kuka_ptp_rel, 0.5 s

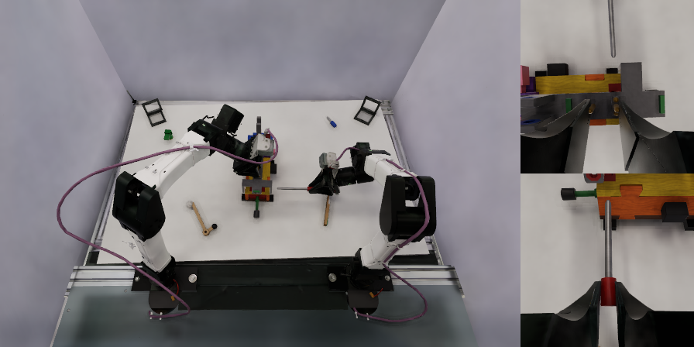R joints -1 96 56 -51 -68 -91, 275 -170 97, 3 93 -37, 100 -3 1, 16. L joints -32 102 90 -50 43 52, 297 11 180, -6 -75 -65, -100 8 0, 32. Camera -184 -1 961, 51 1 -86, 0 -100 -1

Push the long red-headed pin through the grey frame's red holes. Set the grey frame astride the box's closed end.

R: GRIP(0.0)
L: PTP_REL {A1 0.00, A2 -0.06, A3 -3.09, A4 3.02, A5 -0.01, A6 0.00}
L: GRIP(0.0)
